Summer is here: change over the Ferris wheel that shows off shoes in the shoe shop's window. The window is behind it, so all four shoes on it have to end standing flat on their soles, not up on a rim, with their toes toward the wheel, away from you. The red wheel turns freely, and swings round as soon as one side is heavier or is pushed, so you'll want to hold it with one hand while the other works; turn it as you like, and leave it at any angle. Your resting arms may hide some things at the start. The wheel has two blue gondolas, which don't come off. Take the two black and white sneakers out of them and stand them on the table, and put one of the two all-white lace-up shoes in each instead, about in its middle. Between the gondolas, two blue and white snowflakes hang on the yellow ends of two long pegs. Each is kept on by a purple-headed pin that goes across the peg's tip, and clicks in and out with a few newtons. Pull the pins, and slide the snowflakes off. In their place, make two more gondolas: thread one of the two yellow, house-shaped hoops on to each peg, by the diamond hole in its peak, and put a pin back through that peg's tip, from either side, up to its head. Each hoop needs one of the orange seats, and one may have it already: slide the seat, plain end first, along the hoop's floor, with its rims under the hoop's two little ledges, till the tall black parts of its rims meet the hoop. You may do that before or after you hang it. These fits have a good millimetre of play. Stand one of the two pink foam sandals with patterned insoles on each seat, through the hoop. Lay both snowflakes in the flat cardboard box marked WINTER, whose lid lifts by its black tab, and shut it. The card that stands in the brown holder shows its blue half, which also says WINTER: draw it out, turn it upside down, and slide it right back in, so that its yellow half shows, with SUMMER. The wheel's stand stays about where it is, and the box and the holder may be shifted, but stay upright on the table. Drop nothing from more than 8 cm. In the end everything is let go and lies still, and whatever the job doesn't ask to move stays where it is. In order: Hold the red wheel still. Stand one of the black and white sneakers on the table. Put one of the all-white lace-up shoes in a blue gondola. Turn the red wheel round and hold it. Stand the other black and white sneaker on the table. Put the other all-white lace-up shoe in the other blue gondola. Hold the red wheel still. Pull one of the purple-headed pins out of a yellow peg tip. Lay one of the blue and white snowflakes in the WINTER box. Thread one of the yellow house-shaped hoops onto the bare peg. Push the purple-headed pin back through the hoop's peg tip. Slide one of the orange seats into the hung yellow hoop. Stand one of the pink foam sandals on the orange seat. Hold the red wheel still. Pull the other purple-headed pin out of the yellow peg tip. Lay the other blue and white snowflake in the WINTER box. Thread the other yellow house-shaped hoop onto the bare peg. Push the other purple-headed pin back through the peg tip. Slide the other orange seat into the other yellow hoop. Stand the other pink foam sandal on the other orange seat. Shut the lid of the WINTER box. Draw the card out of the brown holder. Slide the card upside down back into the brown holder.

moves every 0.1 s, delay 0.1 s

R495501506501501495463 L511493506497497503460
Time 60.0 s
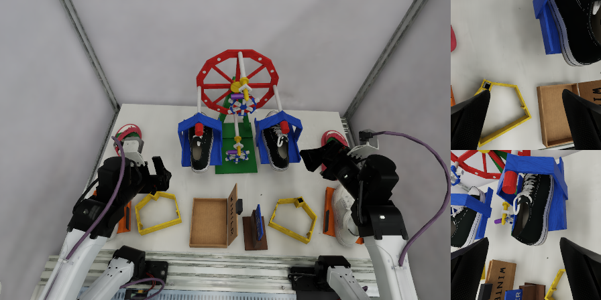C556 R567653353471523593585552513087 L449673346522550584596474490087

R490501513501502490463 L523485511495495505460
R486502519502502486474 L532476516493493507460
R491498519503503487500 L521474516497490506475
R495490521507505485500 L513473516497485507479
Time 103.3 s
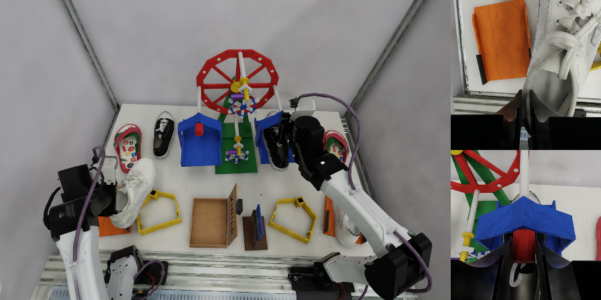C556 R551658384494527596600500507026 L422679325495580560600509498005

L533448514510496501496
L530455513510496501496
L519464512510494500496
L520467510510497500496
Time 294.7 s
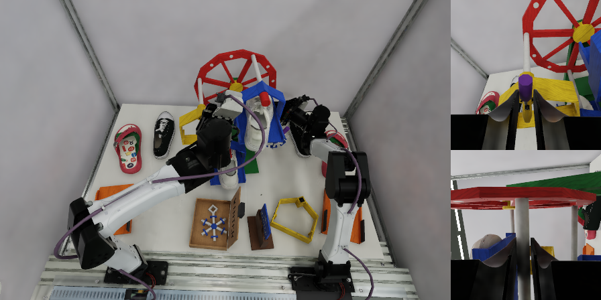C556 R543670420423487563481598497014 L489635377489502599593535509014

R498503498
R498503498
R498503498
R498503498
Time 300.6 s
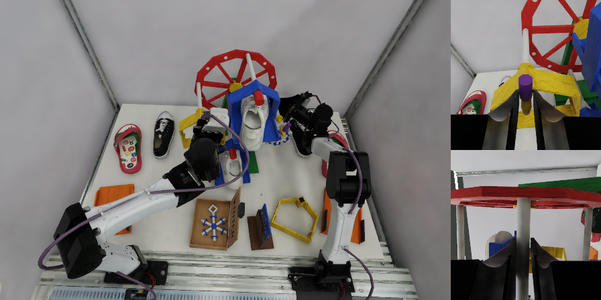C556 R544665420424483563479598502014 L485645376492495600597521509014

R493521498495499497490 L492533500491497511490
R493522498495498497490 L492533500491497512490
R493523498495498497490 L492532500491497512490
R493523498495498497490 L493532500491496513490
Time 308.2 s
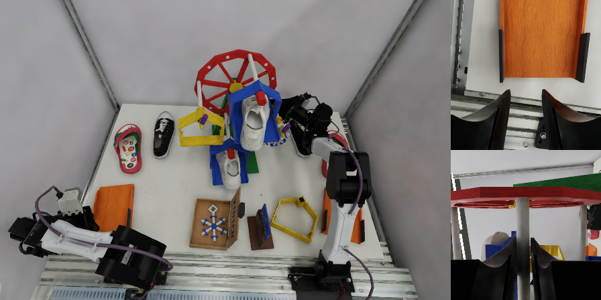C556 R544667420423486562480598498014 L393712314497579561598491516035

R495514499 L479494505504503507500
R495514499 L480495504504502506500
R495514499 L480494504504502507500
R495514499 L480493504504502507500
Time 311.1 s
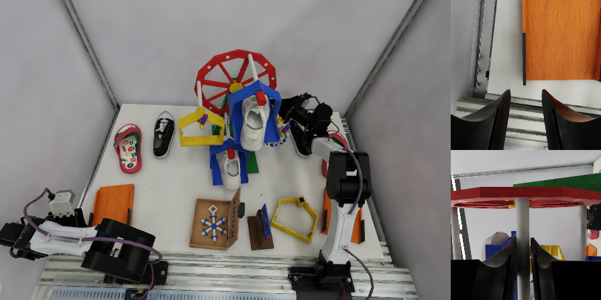C556 R544667420423486562480598498014 L385712314494577564599497514035

R495514499
R495514499
R495514499 L499513499
R495514499 L499525499499500501500
R495514499 L499525499
R495514499 L500530500
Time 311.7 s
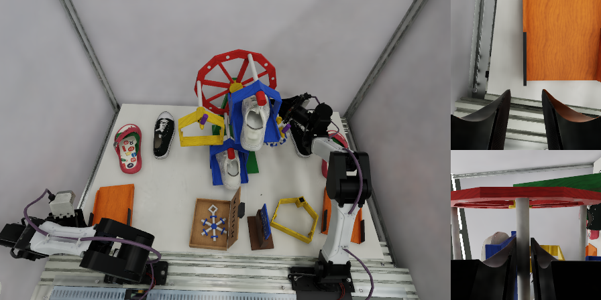C556 R544667420423486562480598498014 L386715314495577563599495514035

R495514499 L497528500
R495514499 L497528500
R495514499 L497526503
R495514499 L496520506
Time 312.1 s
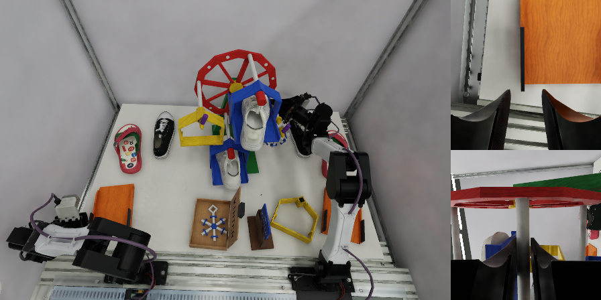C556 R544667420423486562480598498014 L386722314495577563599495514035

R495514499 L496518507
R495513499 L499514506
R495514499 L500514505
R495513499 L501514504
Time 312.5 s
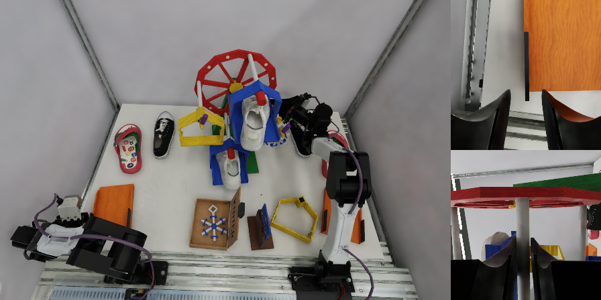C556 R544667420423486562480598498014 L384724316493576564599498513035

R495514499 L502517504497499499500
R495514499 L502518504497498499500
R495514499 L502516503497498499500
R495514499 L501513501497498500500
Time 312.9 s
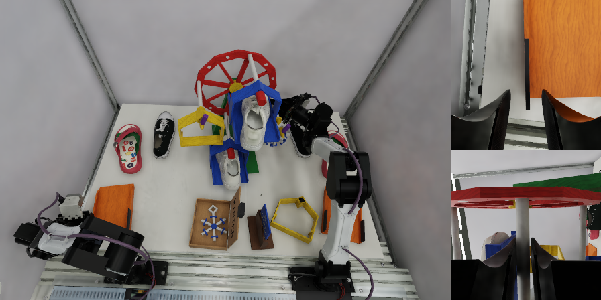C556 R544667420423486562480598498014 L384726318494576564599497513035

R495513499 L501510499497498500500
R495513499 L502510498
R495514499 L503510498
R495514499 L504510498
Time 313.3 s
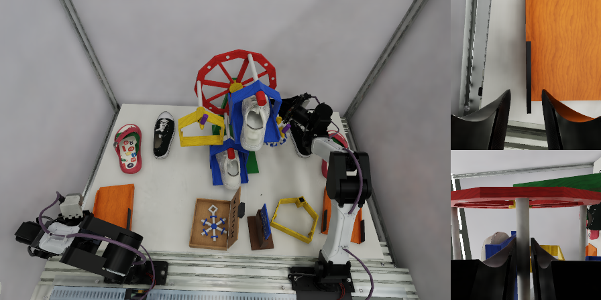C556 R544667420423486562480598498014 L384727318493577564599497514035

R495513499 L503508498
R495514499 L501505498
R495514499 L499502499
R495513499
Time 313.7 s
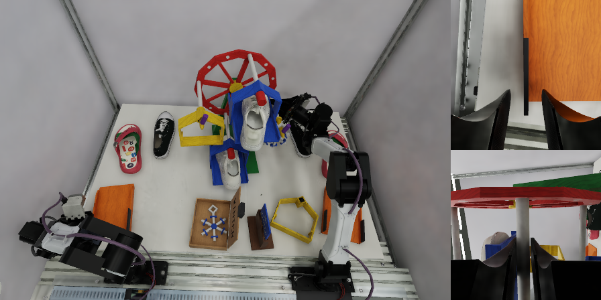C556 R544667420423486562480598498014 L384729318493578562599497515035

R495514499
R495514499
R495513499
R495514499 L501500500501501500465
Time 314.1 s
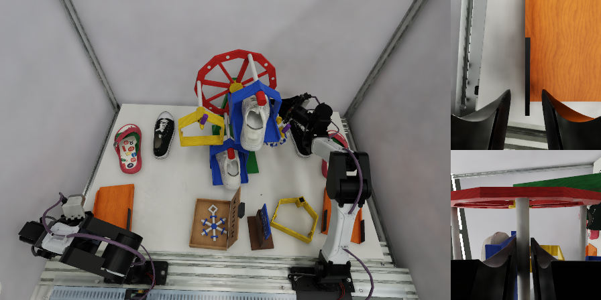C556 R544667420423486562480598498014 L384729318493578562599498515035

R495514499 L501500500501501500465
R495514499 L501500500501500500478
R495514499
R495514499
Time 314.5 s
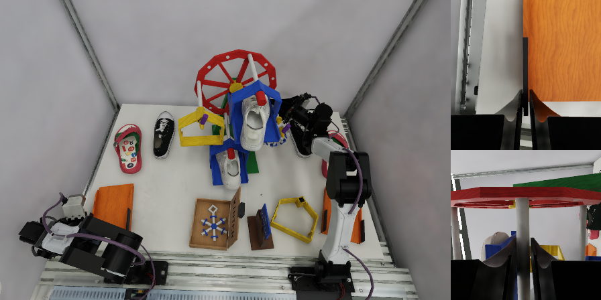C556 R544667420423486562480598498014 L384729318493578562599498514005

R495514499
R495514499
R495513499
R495513499
R495514499
R495514499
R495513499
R495514499
R495514499
R495514499
R495514499 L501485501
R495514499 L502470501
R495514499 L515458503499501499496
R495514499 L524448507497501499496
R495514499 L534452508495501498496
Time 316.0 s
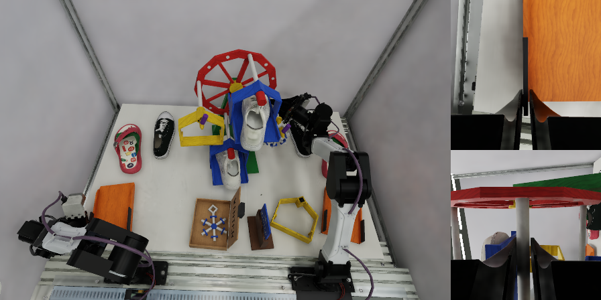C556 R544667420423486562480598498014 L387721319493578563599498513005

R495514499 L542462505492500495496
R495513499 L543471500490497493496
R495513499 L530478496491495495496
R495514499 L527476497491494496496
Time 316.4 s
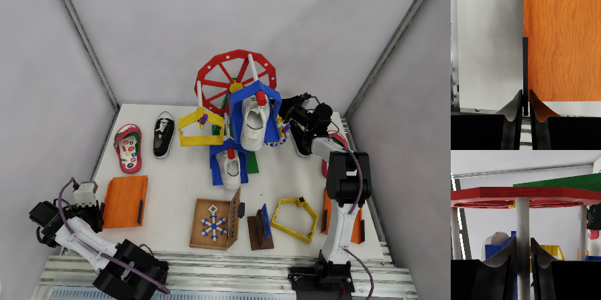C556 R544667420423486562481598498014 L402713322501581559600494507005

R495514499 L526474498491494498496
R495514499 L531469501491495499496
R495513499 L523473500493495500496
R495513499 L522473499493492500496
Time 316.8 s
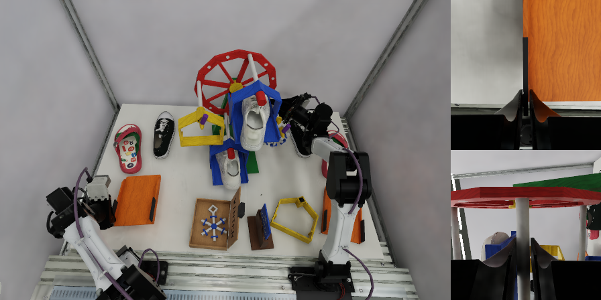C556 R544667420423486562481598498014 L413708323506585553599490503005

R495513499 L523473499493491500496
R495514499 L529469503493493500496
R495513499 L520471503496493501496
R495513499 L518471503496490502496
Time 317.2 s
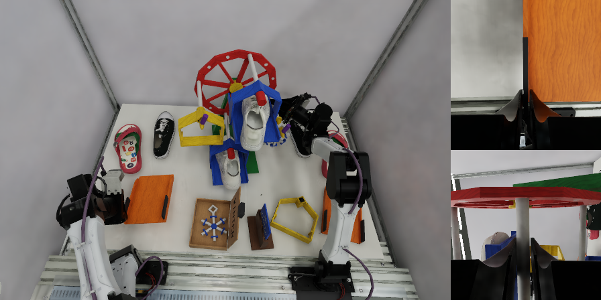C556 R544667420423486562481598498014 L425702323511588546599487501005

R495514499 L519471503495489502496
R495514499 L527468506495492502496
R495513499 L519471507497491502496
R495513499 L518473507499489503496
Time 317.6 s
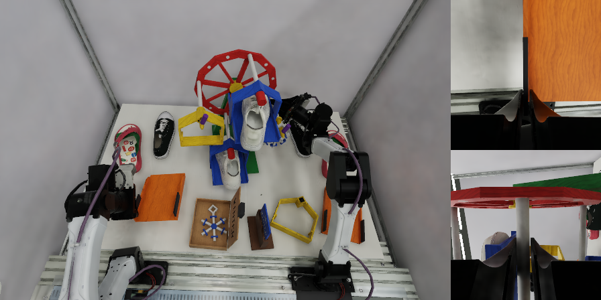C556 R544667420423486562481598498014 L435696323513591540599485501005

R495514499 L520473507501488504496
R495513499 L528468509503491504496
R495514499 L520470511505491503496
R495513499 L518471512507488504496
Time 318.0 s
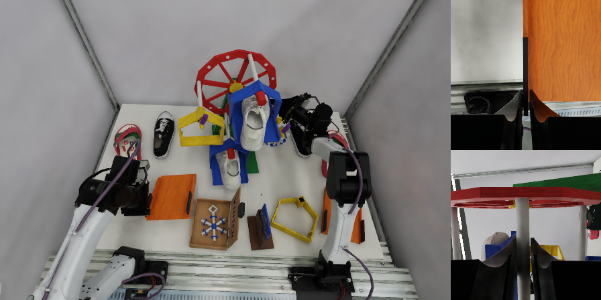C556 R544667420423486562481598498014 L446692322513593535599485501005

R495513499 L520471511510487506496
R495514499 L529468511513490507496
R495513499 L522470513513490506496
R495513499 L519470515516487506496
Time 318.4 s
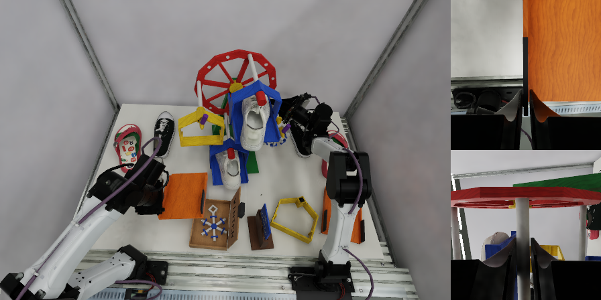C556 R544667420423486562481598498014 L456687321510592537599489500005

R495513499 L519469516519485508496
R495513499 L527466514523488509496
R495513499 L522469516521488506496
R495514499 L515470520522486505496
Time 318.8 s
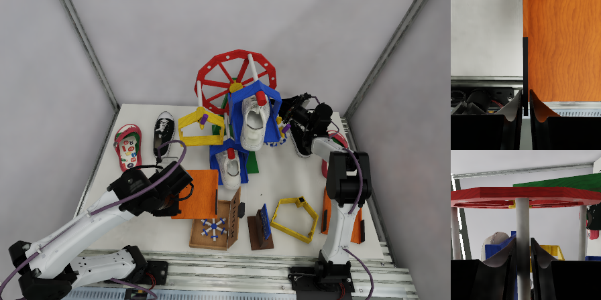C556 R544667420423486562481598498014 L467683320503590544600496501005

R495513499 L510470523522486505496
R495513499 L511469523522489505496
R495513499 L512471522520492504496
R495513499 L504474521518492503496
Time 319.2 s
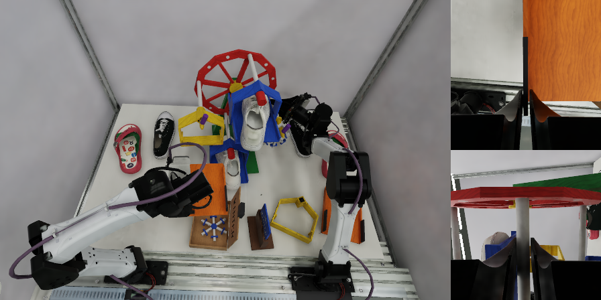C556 R544667420423486562481598498014 L472680322496586552600500507005

R495513499 L498476524516493502496
R495513499 L494477525515494501496
R495513499 L494478526514496501496
R495513499 L494479528514496501496
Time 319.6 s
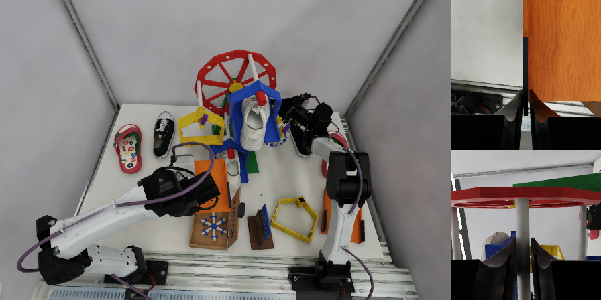C556 R544667420423486562481598498014 L473680323493584554599501510005

R495513499 L495479529514497501496
R495513499 L497479530514498500496
R495513499 L499479527514498500496
R495514499 L500480524513498500496
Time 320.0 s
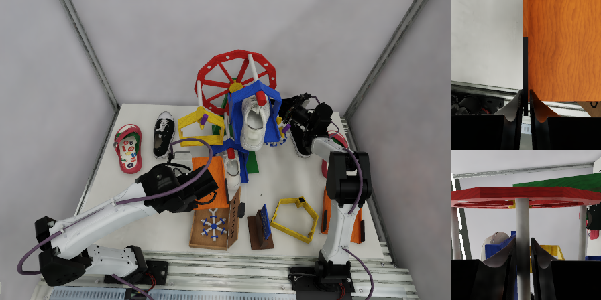C556 R544667420423486562481598498014 L472680326492584554599502512005

R495513499 L500480521513498500496
R495513499 L499480520513498500496
R495513499 L499480520513498500496
R495513499 L499480520513498500496
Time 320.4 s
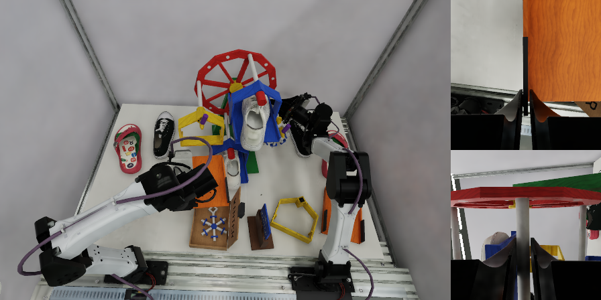C556 R544667420423486562481598498014 L472679327493583555599501511005

R495513499 L499481518512497500496
R495513499 L497485516510497501496
R495513499 L496491511508498502496
R495513499 L495496507505498503496
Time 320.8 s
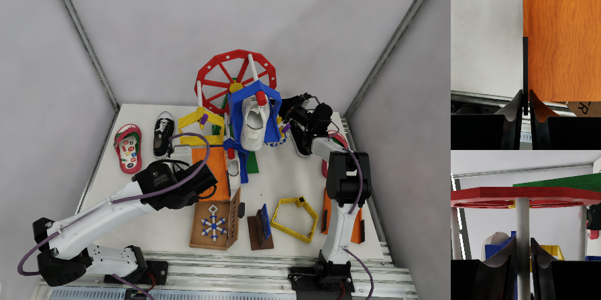C556 R544667420423486562481598498014 L473675330494579561599498512005

R495513499 L497499504503499503496
R495513499 L498500501
R495513499
R495513499
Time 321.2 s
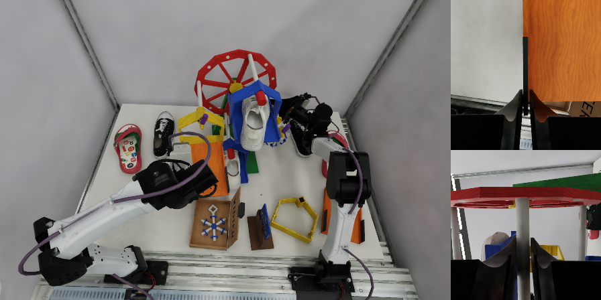C556 R544667420423486562481598498014 L472674332491577564599501513005

R495513499
R495513499 L500501498
R495513499
R495513499
R495513499
R495513499
R495513499
R495513499
R495513499
R495513499
R495513499 L499498499499501501496
R495514499 L499495500499502502496
R495513499 L499495503
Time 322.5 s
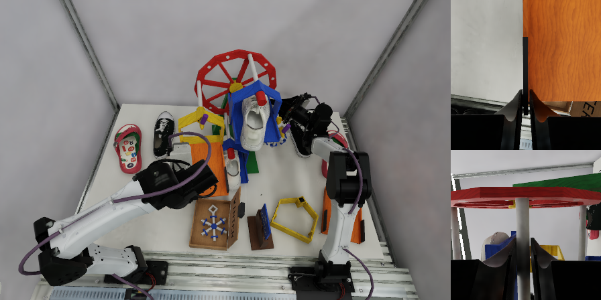C556 R544667420423486562481598498014 L471674332490577563599501513005

R495513499 L500496506
R495513499 L499498508
R495513499 L499499510
R495513499 L500498511
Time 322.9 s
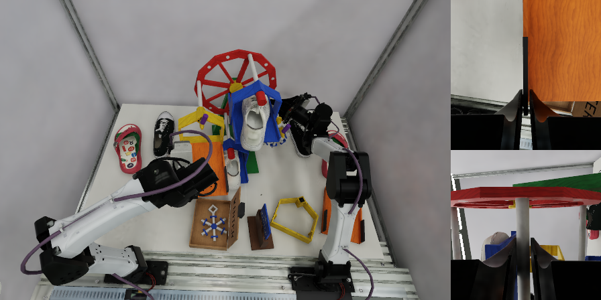C556 R544667420423486562481598498014 L470674333489577563599504512005

R495513499 L503498512
R495513499 L505498509
R495513499 L507498507500501497496
R495513499 L507498505500501496496
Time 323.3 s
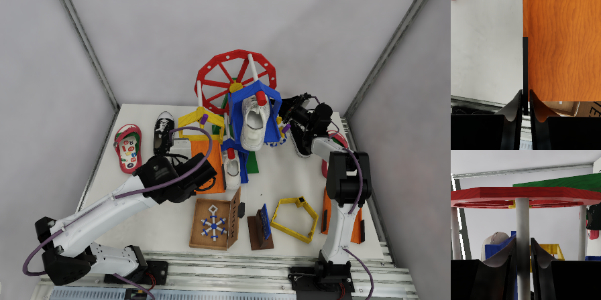C556 R544667420423486562481598498014 L469674335488577563599506512005

R495513499 L507498505501501496496
R495513499 L507498504501501496496
R495513499 L507498504501501496496
R495513499 L506498504501500496496
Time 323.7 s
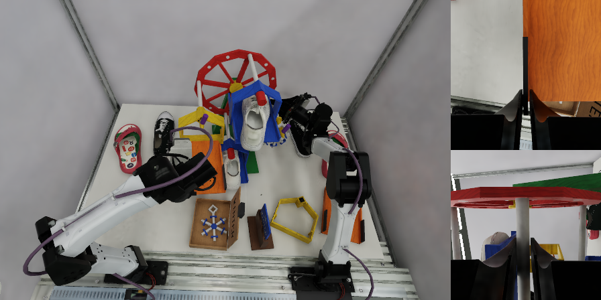C556 R544667420423486562481598498014 L470674335488577563599505512005

R495513499 L505498504501500497496
R495513499 L504498504
R495513499 L503497503
R495513499 L502497503
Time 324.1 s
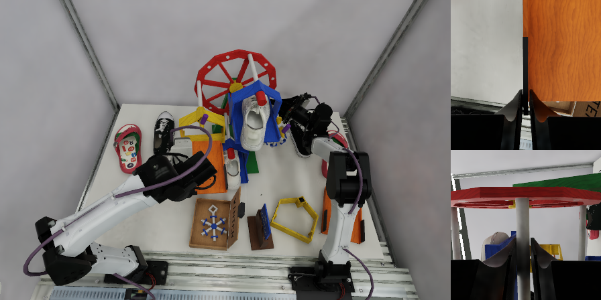C556 R544667420423486562481598498014 L471674335490578562599504511005

R495513499 L502497503
R495513499 L501498503
R495513499 L501498503
R495513499 L501498503
R495513499 L501498503
R495513499 L501498503
R495513499 L501498502
R495513499 L500500500500500500496
R495513499
R495513499
R495513499
R495513499 L501500497
R495513499 L502500494501500499496
R495513499 L502500492
R495513499 L502500490501499498496
R495513499 L500500487
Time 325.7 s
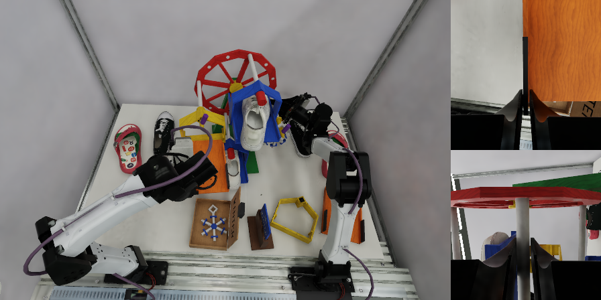C556 R544667420423486562481598498014 L473673336493576564599500511005

R495513499 L496502484499498500496
R495513499 L494502485
R495513499 L492502486
R495513499 L489503488497499502496
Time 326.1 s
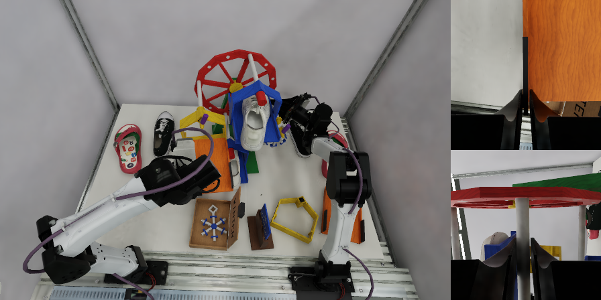C556 R544667420423486562481598498014 L475673334494575565599498512005

R495513499 L488504488497499503496
R495513499 L488504488497500503496
R495513499 L488504488497500503496
R495513499 L488504489497500503496
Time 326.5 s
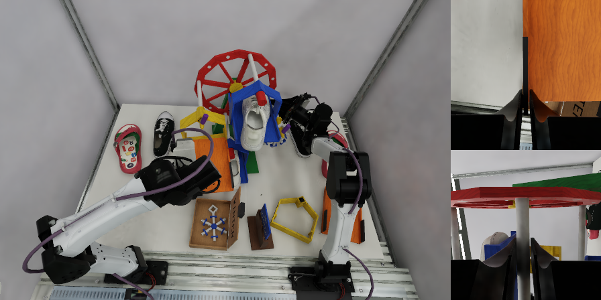C556 R544667420423486562481598498014 L475672334495575566599496512005

R495513499 L489505490496500504496
R495513499 L490507492496500505496
R495513499 L494509494496500505496
R495513499 L497508496497500504496
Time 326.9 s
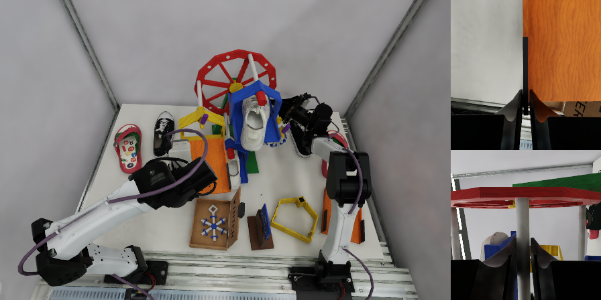C556 R544667420423486562481598498014 L472672332493576565599498513005

R495513499 L499506498
R495513499 L501504500
R495513499 L502503501
R495513499 L502502501
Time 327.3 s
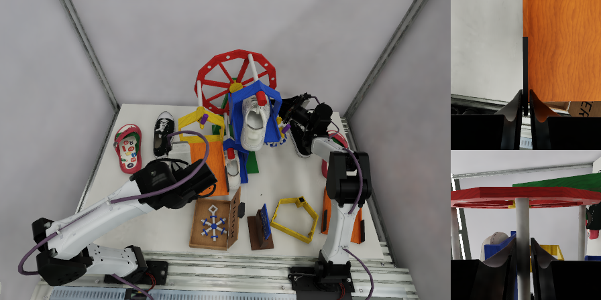C556 R544667420423486562481598498014 L472673331492577564599500513005

R495513499 L502502501
R495513499
R495513499
R495513499
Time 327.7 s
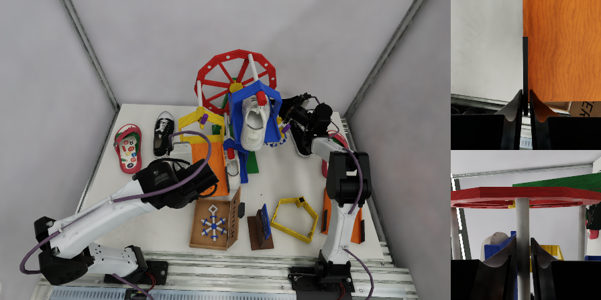C556 R544667420423486562481598498014 L472673331491577563599501513005

R495513499
R495513499 L501499503
R495513499 L500499505500501500496
R495513499 L500499507
R495513499 L501498509
R495513499 L501498511
R495513499 L502499511
R495513499 L503498511500502498496
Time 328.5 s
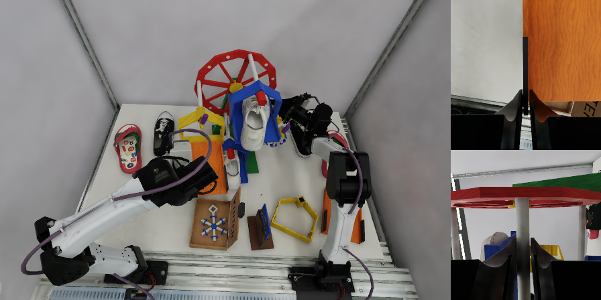C556 R544667420423486562481598498014 L471674333490577563599503513005

R495513499 L504498510500502497496
R495513499 L505498508500502497496
R495513499 L505498506500502498496
R495513499 L504498506
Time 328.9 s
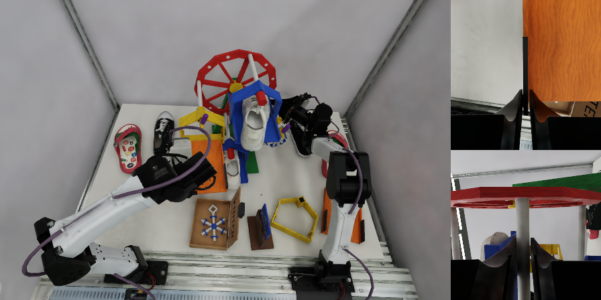C556 R544667420423486562481598498014 L471674335491577563599503512005

R495513499 L504498506
R495513499 L504497506
R495513499 L504497505501500497496
R495513499 L504497505501500497496
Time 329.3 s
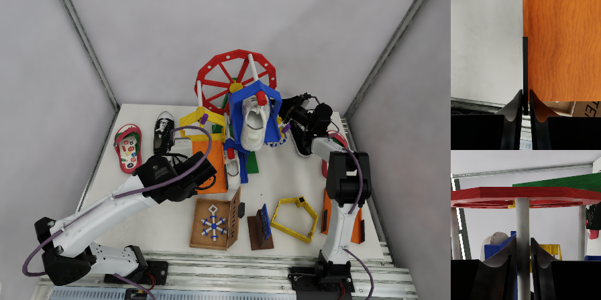C556 R544667420423486562481598498014 L471674335491578562599503511005

R495513499 L503497505
R495513499 L500500500500500500496
R495513499 L500500500
R495513499
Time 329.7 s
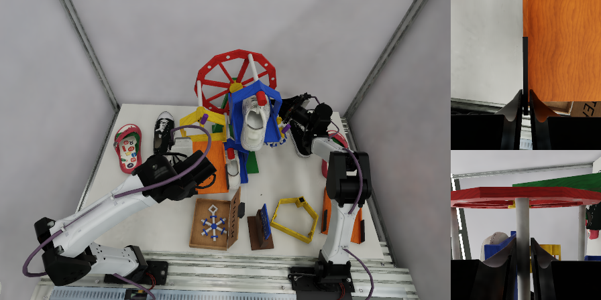C556 R544667420423486562481598498014 L472674335492578562599502510005

R495513499
R495513499 L500499497
R495513499 L501499494501499499496
R495513499 L501498492
R495512499 L501498490502498499496
R495513499 L500497488
R495513499 L499497487502498500496
R495512499 L496498488
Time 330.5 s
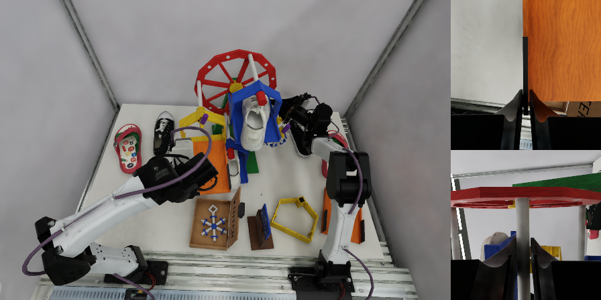C556 R544667420423486562481598498014 L474674334494578563599499511005

R495512499 L493498490
R495512499 L492498492
R495512499 L491498493
R495512499 L492498492
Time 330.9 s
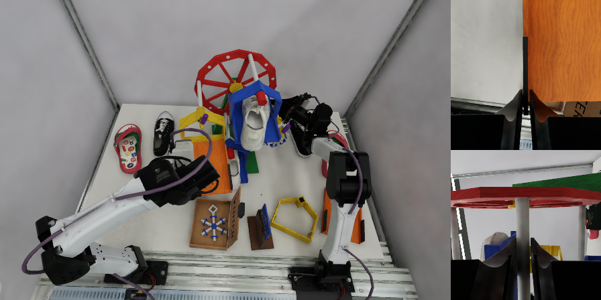C556 R544667420423486562481598498014 L474674333493577563599498513005

R495513499 L493498493
R495512499 L494498495
R495512499 L495497498
R495512499 L497497499
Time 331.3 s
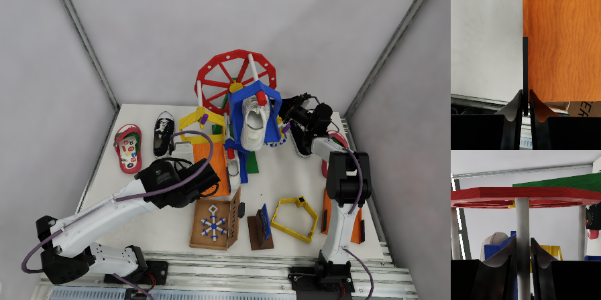C556 R544667420423486562481598498014 L472674332491577563599501513005

R495513499 L499498500
R495512499
R495512499
R495513499
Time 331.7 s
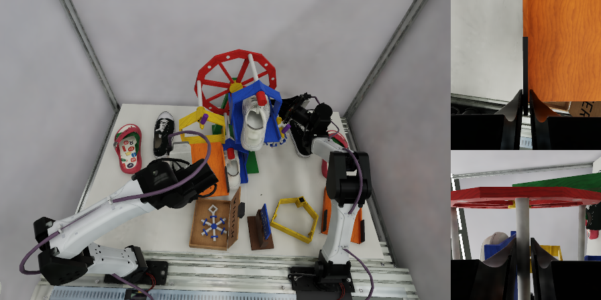C556 R544667420423486562481598498014 L472673331491577563599501513005

R496512499
R496512499
R495512499
R495512499
R495512499
R495512499
R495512499
R495512499
R495512499
R495512499
R496512499
R495512499 L503501502501501498496
R495512499 L505501502501502497496
R495512499 L505502502501501497496
R495512499 L503502500
R496512499 L500504498
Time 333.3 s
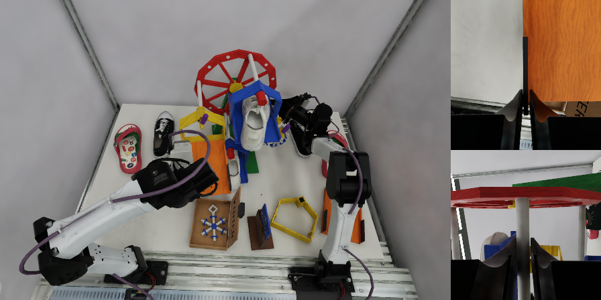C556 R544667420423486562481598498014 L474673332494576565599497512005

R495512499 L499504498
R495512499 L498504498
R496512499 L498504497
R495512499 L498504497
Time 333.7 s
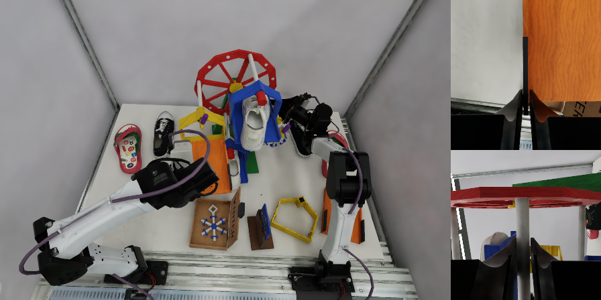C556 R544667420423486562481598498014 L474672333494576565599497512005

R495512499 L498504497
R495512499 L500503498
R496512499 L501502499
R496512499
